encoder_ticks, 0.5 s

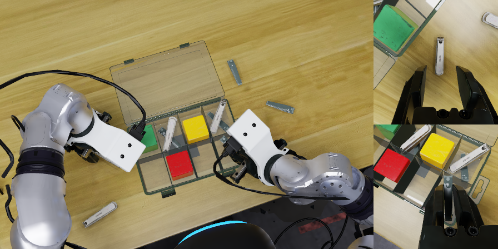R joints -30 -48 5 -39 97 71 -45, 268 -95 68, 62 37 -69, 51 -86 0, 10. L joints -103 43 -98 52 -27 -36 -86, 322 124 66, -14 -11 -98, -66 75 1, 37. Camera 85 38 918, 27 -8 -96, -27 -96 0
1710,1497,2107,1604,3156,2861,1537,10,881,2533,935,2635,1742,1638,1073,37

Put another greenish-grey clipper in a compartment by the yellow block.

1747,1536,2137,1610,2985,2850,1654,0,943,2509,908,2617,1799,1661,1185,31
